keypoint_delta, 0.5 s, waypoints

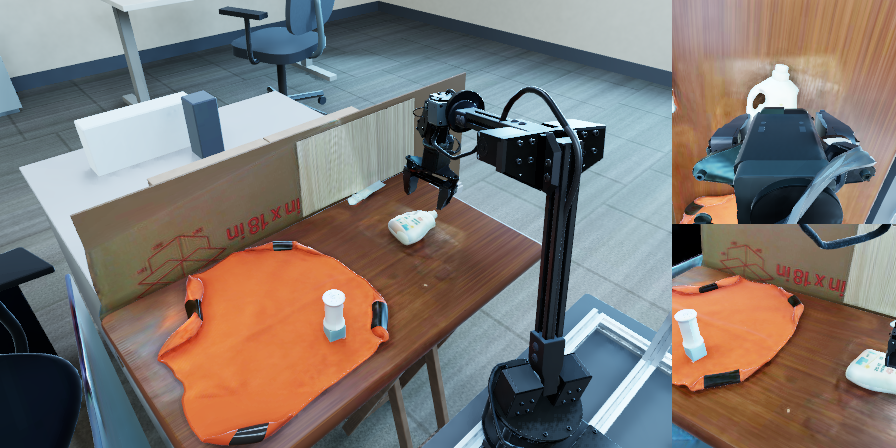R 150 440 665, -2 100 2, 74 3 -67, 55. Camera 521, 0 60 80, 100 1 0

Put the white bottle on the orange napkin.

R522525532509500511496499487
